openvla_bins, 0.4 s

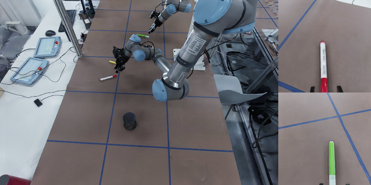R 107 -604 1605, -54 32 78, 31 -78 54, 39. L -184 -185 1330, -52 62 58, -33 -78 54, 38. Camera 1067, -1 -56 -83

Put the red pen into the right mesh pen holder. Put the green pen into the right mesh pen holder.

108 133 147 130 130 128 111 108 146 137 128 126 125 111
